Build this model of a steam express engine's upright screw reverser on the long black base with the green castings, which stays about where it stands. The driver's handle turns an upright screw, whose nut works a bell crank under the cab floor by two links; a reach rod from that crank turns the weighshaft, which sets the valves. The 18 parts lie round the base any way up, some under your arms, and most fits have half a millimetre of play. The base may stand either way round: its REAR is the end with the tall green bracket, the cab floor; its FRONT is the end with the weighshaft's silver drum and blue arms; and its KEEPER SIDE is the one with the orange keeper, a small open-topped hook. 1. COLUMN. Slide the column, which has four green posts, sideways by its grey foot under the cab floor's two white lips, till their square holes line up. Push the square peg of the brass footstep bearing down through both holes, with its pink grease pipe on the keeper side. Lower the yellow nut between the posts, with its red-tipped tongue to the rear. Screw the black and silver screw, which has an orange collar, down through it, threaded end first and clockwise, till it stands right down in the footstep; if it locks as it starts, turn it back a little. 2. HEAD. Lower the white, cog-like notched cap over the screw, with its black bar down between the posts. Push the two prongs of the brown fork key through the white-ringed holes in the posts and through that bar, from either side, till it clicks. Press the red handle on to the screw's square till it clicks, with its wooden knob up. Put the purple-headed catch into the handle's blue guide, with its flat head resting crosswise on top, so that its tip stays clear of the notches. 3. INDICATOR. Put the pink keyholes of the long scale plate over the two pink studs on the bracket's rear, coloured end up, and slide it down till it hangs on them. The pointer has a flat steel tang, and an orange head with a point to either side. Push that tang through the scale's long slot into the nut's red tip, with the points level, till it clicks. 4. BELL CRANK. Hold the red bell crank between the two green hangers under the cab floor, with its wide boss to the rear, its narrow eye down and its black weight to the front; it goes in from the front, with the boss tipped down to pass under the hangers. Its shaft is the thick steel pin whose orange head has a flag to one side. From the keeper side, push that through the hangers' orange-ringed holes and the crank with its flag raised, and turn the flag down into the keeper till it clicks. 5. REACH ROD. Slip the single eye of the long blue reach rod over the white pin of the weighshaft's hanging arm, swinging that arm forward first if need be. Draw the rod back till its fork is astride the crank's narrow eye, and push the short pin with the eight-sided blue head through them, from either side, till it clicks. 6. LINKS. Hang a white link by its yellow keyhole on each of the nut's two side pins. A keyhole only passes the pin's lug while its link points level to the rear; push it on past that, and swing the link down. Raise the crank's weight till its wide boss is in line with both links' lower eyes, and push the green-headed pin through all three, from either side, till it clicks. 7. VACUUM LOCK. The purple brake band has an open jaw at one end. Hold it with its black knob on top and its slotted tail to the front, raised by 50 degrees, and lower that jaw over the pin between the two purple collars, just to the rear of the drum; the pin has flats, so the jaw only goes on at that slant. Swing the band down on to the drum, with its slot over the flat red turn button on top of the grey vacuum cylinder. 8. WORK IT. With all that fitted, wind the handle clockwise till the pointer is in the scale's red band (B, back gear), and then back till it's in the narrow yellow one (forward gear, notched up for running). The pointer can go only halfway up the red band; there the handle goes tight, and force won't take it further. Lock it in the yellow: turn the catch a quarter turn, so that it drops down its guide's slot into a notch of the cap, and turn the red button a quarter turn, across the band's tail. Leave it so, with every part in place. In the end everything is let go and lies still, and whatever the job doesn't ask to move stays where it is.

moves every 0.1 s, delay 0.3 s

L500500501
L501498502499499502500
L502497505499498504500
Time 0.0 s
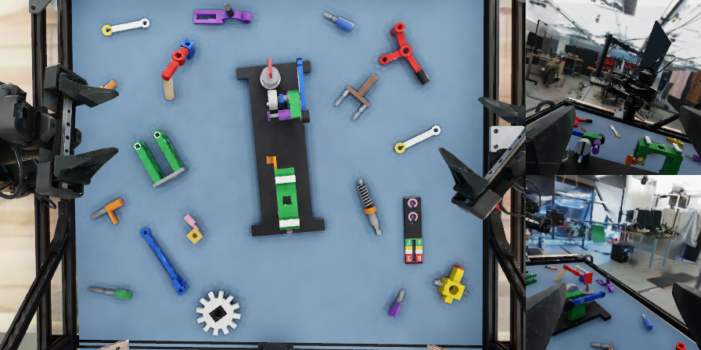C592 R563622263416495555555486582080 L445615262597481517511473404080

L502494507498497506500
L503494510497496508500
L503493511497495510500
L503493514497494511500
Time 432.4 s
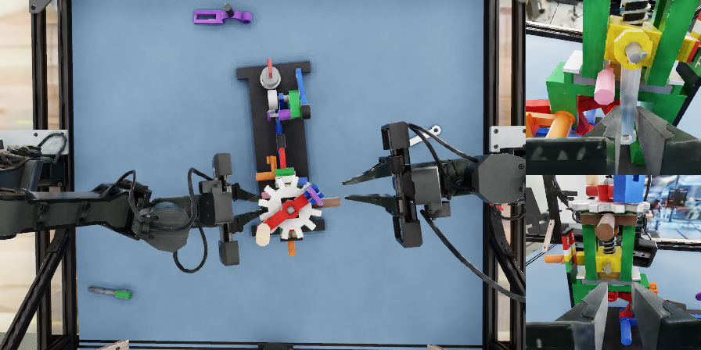C592 R526635238402511485485498599018 L499651230596526507511489401011

L500499501504500500490
hold
hold
hold
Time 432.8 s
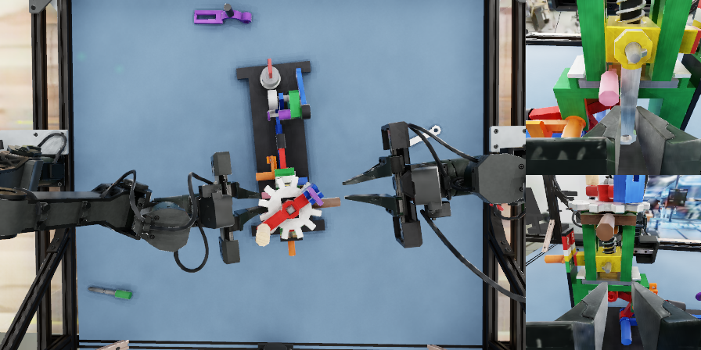C592 R526635238402511485485498599018 L499651232596527510511500401011

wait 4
L499500500500500500517
L500500500499500500517
L500500500500500500514
hold
hold
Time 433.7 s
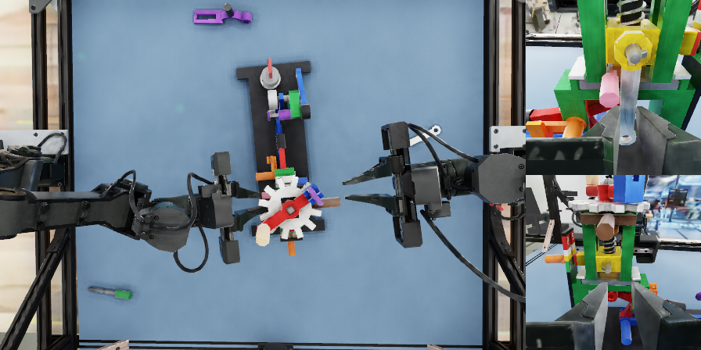C592 R526635238402511485485498599018 L499651232596526510511500401019

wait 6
L489497498
L468491496
L462491497
L479495499
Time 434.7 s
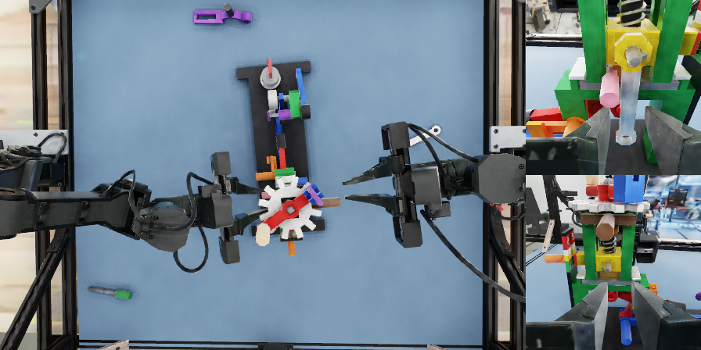C592 R526635238402511485485498599018 L498651232596526510511500401027

L495499501
hold
hold
hold
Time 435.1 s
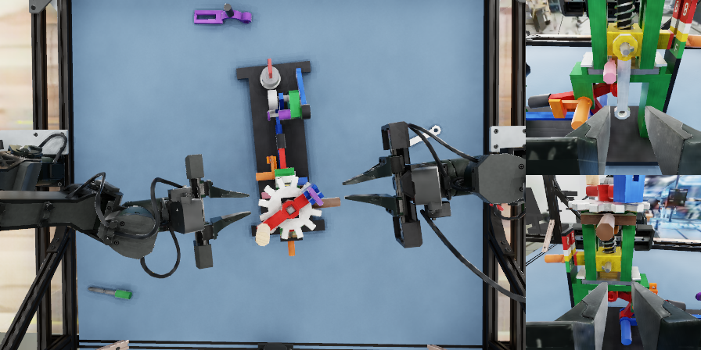C592 R526635238402511485485498599018 L488648230596526510511501401027

hold
R500501500
R499503501500501499500
R498508502501501496500
R496511503503501493500
R495515505504502491500
R496518507504503490500
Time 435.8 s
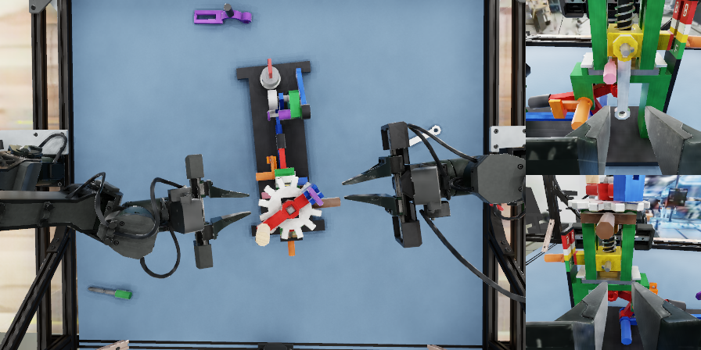C592 R526636238402512486485498599018 L488648230596526510511501401027

R496520508505503488500
R497523509505502486500
R499525510506502485500
R501525511506502484500
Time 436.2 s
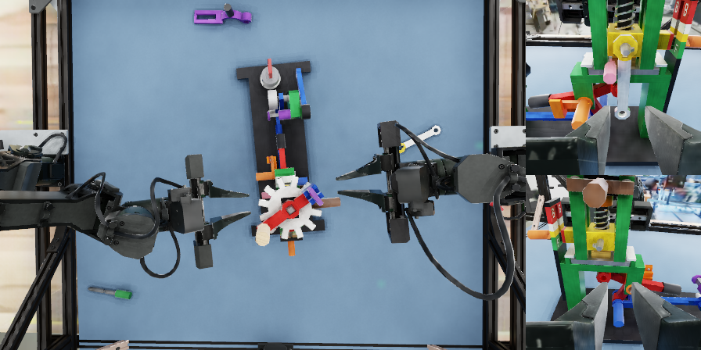C592 R524642240404525489487494599018 L488648230596526510511501401027

R503527510507501482500
R506527512507501481500
R510527512507501480500
R513525512507501479500
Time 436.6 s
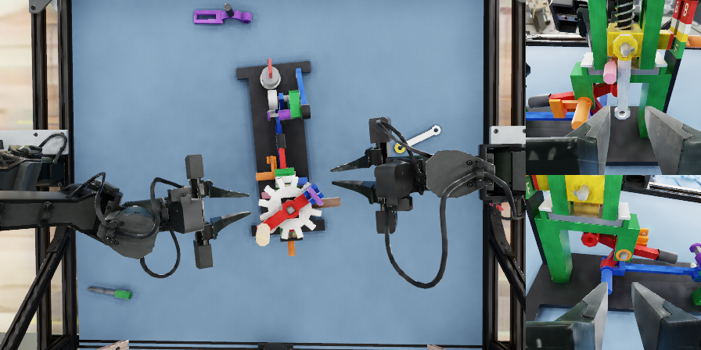C592 R524652244411546494488488598018 L488648230596526510511501401027

R516524513507500478500
R519522513506500478500
R522519512505499478500
R524517510505498478500
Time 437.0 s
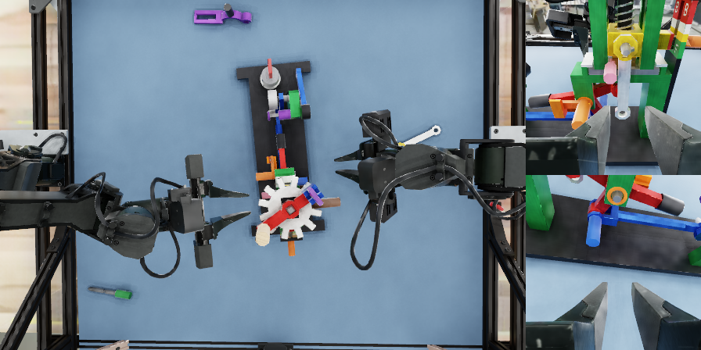C592 R529662249427569501484481597018 L488648230596526510511501401027

R526513510505498478500
R528509509505497478500
R529506508503497478500
R530504508503497479500
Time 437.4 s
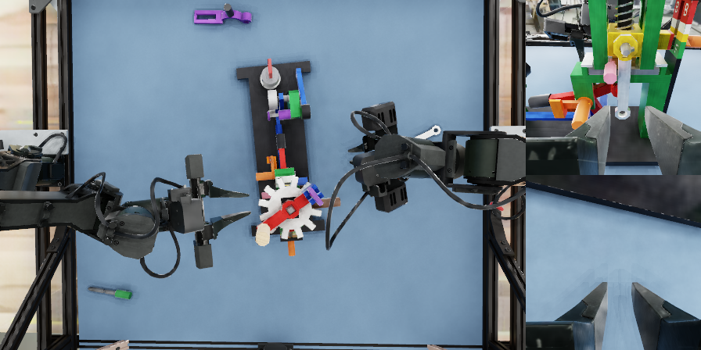C592 R538669253451587506476479595018 L488648230596526510511501401027

R530501507502497480500
R529498506501497480500
R527495504500496481500
R526493504501497483500
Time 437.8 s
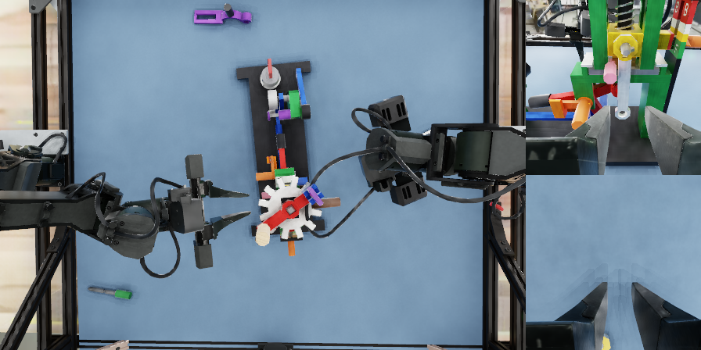C592 R549671257478597510466483593018 L488648230596526510511501401027

R524493504500497485500
R522492504500497486500
R519492502499497488500
R516492501499498490500
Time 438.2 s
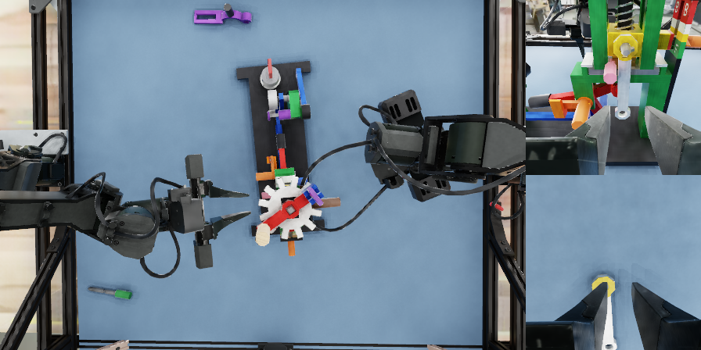C592 R560669259502599511459491591018 L488648230596526510511501401027

R512493501499498492500
R509495501500499494500
R505497501500499496500
R502499501
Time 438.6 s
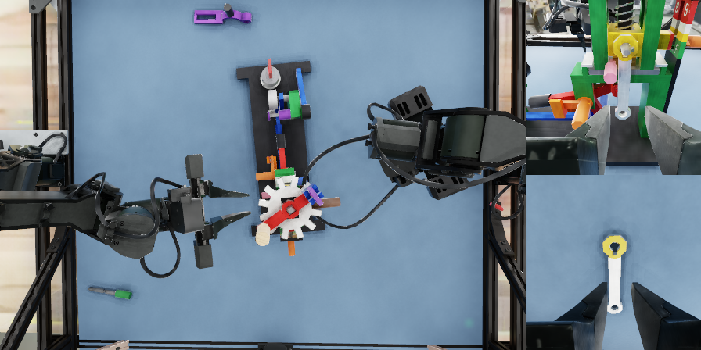C592 R567665260517598511455498589018 L488648230596526510511501401027

hold
hold
hold
hold
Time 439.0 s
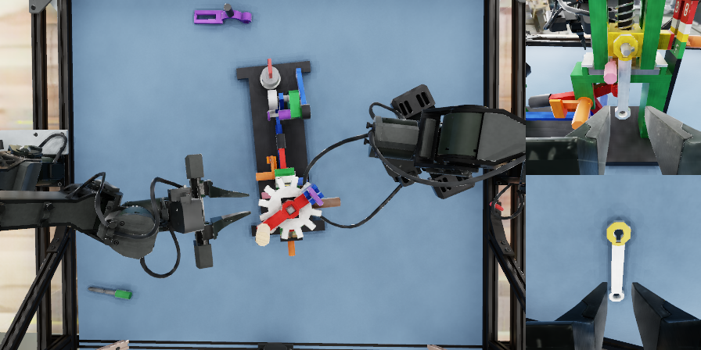C592 R569664261521597511454501589018 L488648230596526510511501401027

R501504501500500500510
R502507500500500500510
R502510500501500499506
R502509501
R501506501
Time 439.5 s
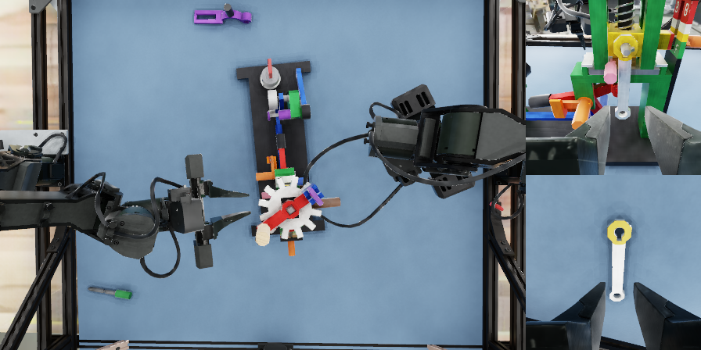C592 R570665261522597511454501589023 L488648230596526510511501401027

R501505500
R501506500
R502507500
R502506500
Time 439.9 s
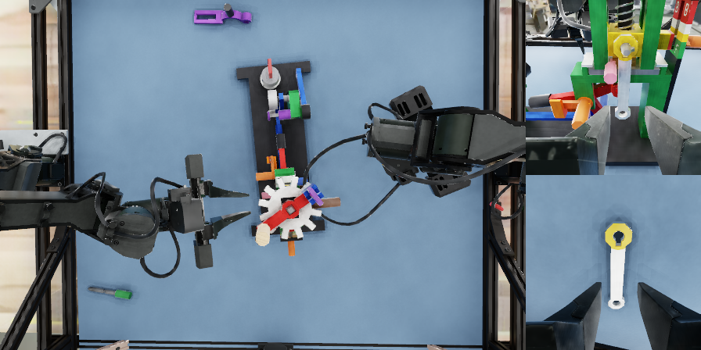C592 R570668261522597512454500589026 L488648230596526510511501401027

R501505501
R501504501
R501504500
R502504500
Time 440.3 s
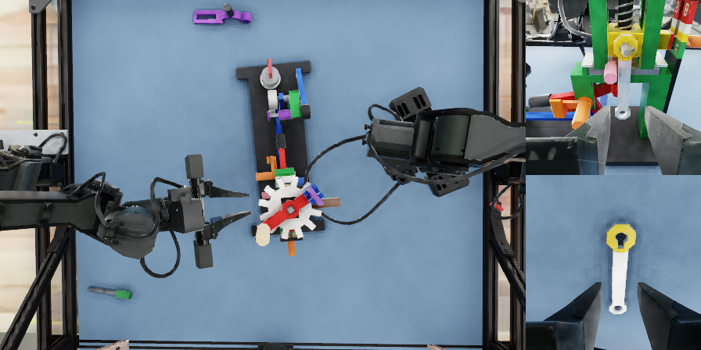C592 R570670261522597512454500589026 L488648230596526510511501401027

R501504500
R501504500
R501503500
R501502500
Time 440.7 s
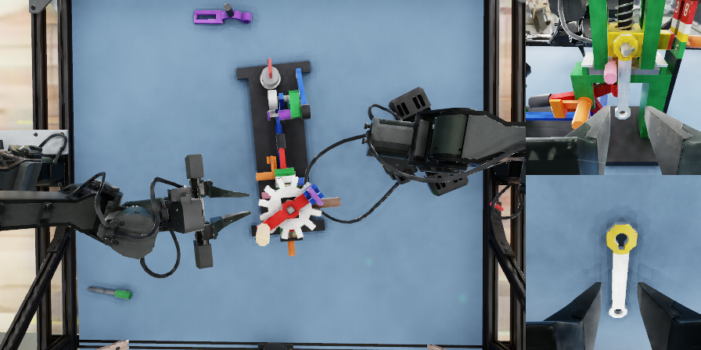C592 R571672261523597512454500589026 L488648230596526510511501401027

R501502501
R501503500
R501503500
R501503500
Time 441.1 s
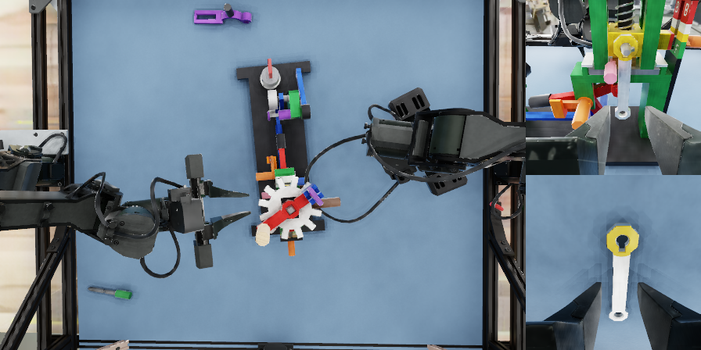C592 R571673262523597512454500589026 L488648230596526510511501401027

R501503500
R501503500
R501503500
R501503500
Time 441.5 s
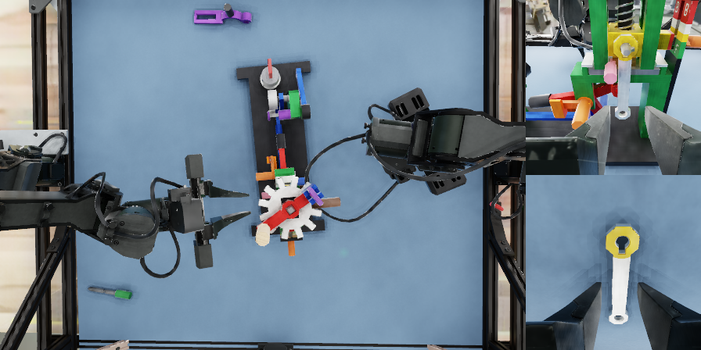C592 R571674262523597512454500589026 L488648230596526510511501401027

R502503500
hold
hold
hold
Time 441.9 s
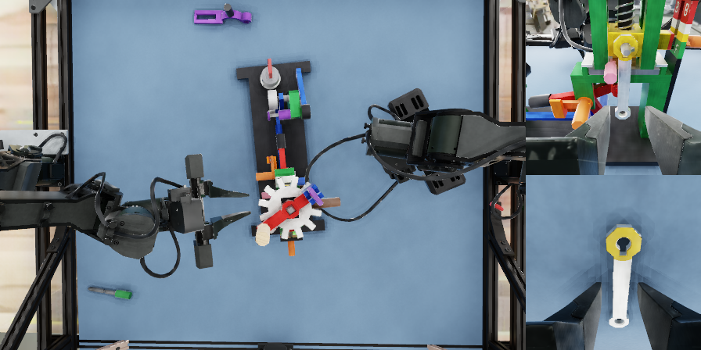C592 R572675262523597512454500589026 L488648230596526510511501401027

hold
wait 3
R500500500500500499473
R500500501500500499473
R499500501500500500485
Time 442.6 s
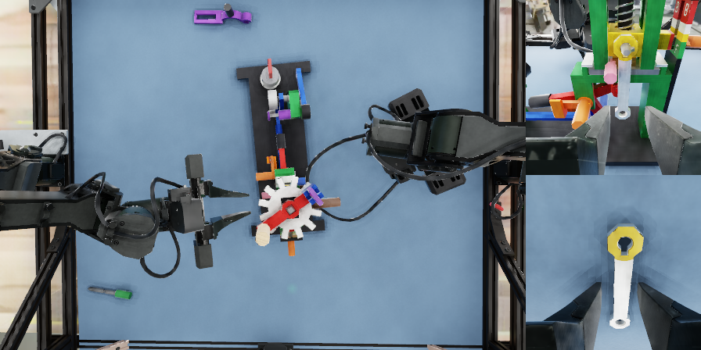C592 R572675262523597512454500589026 L488648230596526510511501401027

R500500500500500500490
R500500500500500500490
R500500500500500500490
R499489500
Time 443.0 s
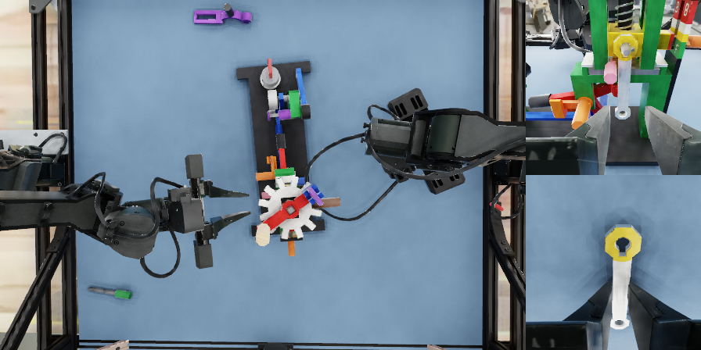C592 R572675262523597512454500589011 L488648230596526510511501401027

R501477499
R500471500
R500472500
R500483500
R500494500
hold
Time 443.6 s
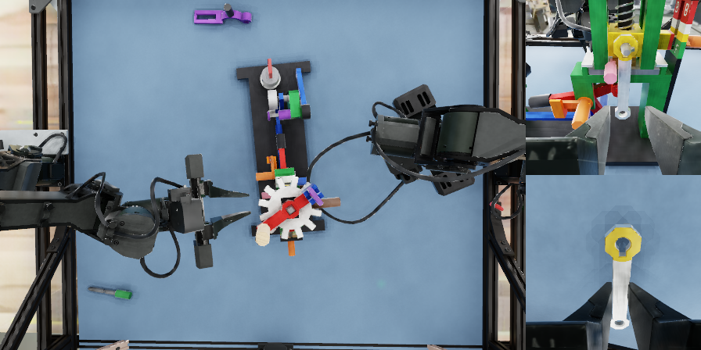C592 R571667262523597512453500588011 L488648230596526510511501401027

hold
hold
hold
R498501500500501502490
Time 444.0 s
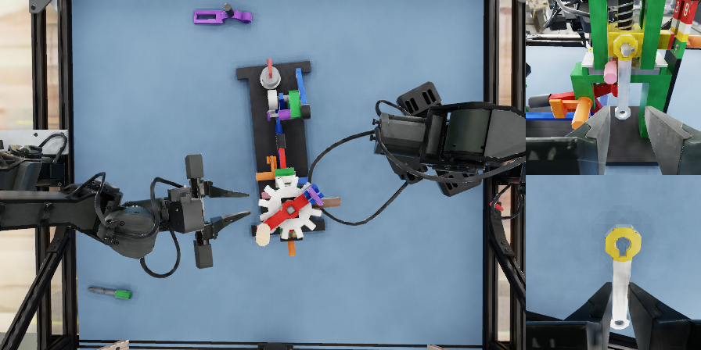C592 R572664262523597512453500588011 L488648230596526510511501401027

R493503499501504506490
R486504499502509512490
R479505499503513517490
R473504498503516521490
R469502497501518525490
R466498496499520528490
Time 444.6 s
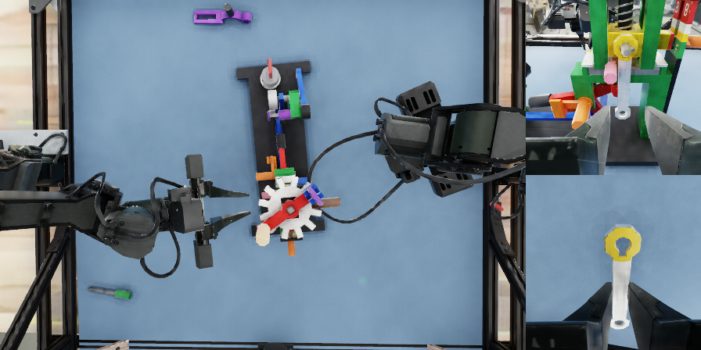C592 R568665262513598512461494592011 L488648230596526510511501401027

R463494495497521530490
R464489494494520531490
R466485493492520531490
R469481493490518530490
